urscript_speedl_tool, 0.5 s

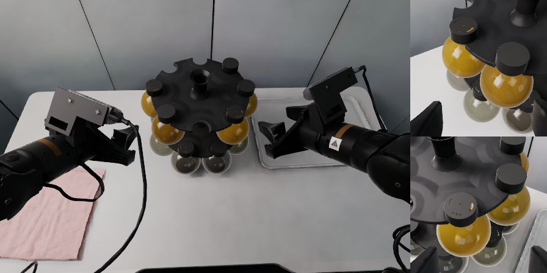R 148 395 299, -43 56 71, 85 -1 53, 63. L -156 391 279, 36 53 77, 91 0 -42, 63. Camera 687, 2 84 55, 100 -2 0

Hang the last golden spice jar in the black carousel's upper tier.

speedl(in_tool([-0.017, 0.014, -0.026, -0.02, 0.00, 0.02]), a=5) # right
rq_move(90) # right
speedl(in_tool([-0.002, -0.005, -0.009, 0.00, 0.00, 0.00]), a=5) # left
rq_move(92) # left
